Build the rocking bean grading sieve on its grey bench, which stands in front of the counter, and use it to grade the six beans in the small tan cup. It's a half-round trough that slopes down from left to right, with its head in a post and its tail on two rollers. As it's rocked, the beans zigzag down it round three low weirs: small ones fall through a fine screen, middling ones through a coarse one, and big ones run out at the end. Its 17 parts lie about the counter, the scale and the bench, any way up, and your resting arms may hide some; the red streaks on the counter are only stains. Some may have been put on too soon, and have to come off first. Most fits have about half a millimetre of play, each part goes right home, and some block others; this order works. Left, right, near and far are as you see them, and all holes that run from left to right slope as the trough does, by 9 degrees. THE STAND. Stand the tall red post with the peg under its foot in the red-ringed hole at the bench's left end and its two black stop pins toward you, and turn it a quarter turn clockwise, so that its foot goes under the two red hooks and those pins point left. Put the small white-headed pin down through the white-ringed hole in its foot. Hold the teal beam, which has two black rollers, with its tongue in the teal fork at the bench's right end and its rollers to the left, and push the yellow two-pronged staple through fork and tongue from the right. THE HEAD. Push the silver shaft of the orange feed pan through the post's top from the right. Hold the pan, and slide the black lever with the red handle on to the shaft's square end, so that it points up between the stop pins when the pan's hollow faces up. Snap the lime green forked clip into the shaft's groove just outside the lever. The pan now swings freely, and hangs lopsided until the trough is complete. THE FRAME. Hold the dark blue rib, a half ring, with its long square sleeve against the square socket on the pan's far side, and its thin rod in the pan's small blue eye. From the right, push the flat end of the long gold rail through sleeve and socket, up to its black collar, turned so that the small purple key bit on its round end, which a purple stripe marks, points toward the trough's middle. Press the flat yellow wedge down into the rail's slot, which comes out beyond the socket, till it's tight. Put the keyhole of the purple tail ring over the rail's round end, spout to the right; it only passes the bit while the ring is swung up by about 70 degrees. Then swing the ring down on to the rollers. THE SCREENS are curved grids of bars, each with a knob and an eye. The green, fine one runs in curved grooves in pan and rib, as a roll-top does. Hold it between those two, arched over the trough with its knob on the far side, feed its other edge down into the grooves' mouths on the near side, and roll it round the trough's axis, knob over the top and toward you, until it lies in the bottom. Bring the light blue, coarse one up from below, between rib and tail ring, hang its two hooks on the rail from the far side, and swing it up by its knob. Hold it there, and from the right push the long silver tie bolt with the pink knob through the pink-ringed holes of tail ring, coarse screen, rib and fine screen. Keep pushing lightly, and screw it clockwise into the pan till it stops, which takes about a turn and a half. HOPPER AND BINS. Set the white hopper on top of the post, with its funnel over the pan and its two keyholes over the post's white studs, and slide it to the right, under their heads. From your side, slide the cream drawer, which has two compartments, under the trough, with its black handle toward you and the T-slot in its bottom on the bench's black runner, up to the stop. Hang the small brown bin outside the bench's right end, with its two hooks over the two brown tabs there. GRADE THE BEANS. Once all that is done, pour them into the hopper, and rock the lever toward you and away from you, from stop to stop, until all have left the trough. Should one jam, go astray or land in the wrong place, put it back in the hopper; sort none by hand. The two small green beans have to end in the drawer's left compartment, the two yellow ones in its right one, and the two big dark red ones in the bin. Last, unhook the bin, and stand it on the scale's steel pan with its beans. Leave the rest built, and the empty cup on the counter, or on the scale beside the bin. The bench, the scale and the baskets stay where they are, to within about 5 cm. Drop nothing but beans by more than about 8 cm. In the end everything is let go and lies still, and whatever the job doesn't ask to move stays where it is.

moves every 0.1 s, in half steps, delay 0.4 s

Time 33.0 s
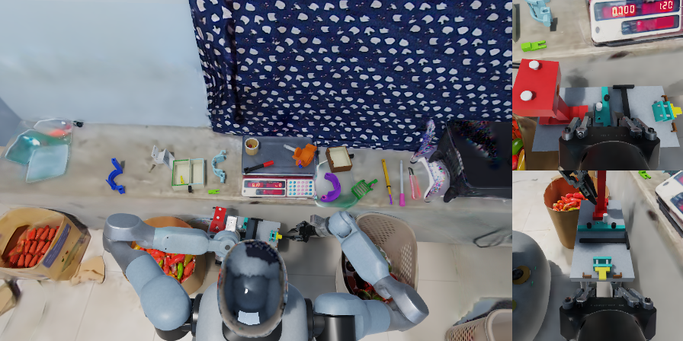C558 R537846381433574508513501599024e621770289 L482834384508588548598501481035e390741346

hold
hold
hold
R487516504500498503500 L502522509
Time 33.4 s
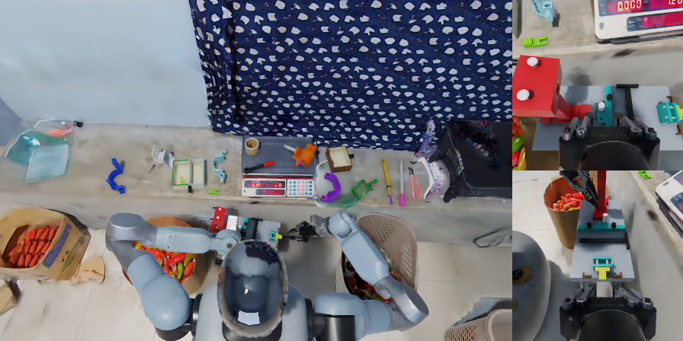C558 R537846381433574508513501599024e621770289 L481836385506588547599502484035e391742347

R476530506 L501538516
R477532504 L498538515
R481526503 L498530513
R486522505 L502524511
R487518501 L501522510
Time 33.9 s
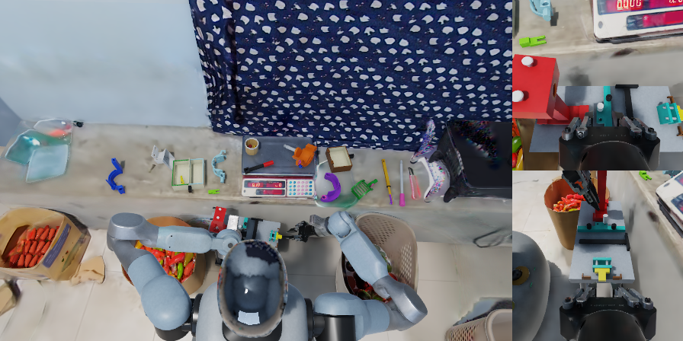C558 R535847382432573508513501599024e620771289 L482839386506588547599502483035e392743347

R493512501 L501514507
R493510501 L500512506
R491512502 L503514506
R491514502 L501516507
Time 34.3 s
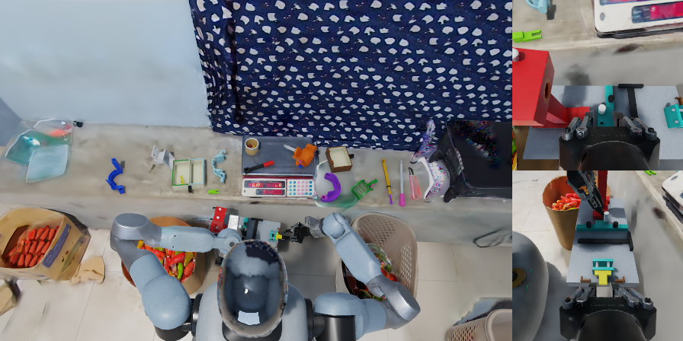C558 R531852382432573508513501599024e617774291 L482844389506588546599502484035e394745347

R491514502 L501514507
R491512502 L500512506
R496508501 L500508503
L500504500
